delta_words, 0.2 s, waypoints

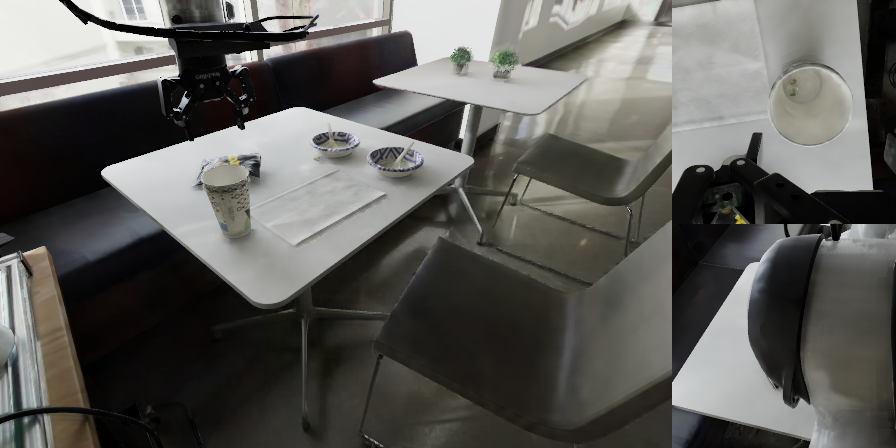R -213 234 611, 0 100 0, -82 0 -58, 89. Camera 442, -1 57 82, 100 1 0

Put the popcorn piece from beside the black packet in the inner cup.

R up 2 tipaway 0 close 1
